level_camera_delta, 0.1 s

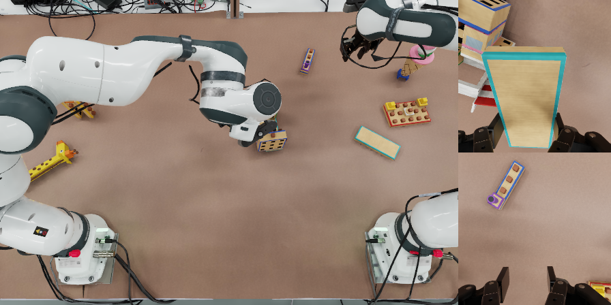R 419 833 666, -1 100 0, 98 1 22, 50. L -3 856 457, -22 90 37, -83 2 -56, 64. Camera 1038, -1 94 35, 100 1 0

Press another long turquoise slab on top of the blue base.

R500500500500500500499 L552511517501517503459
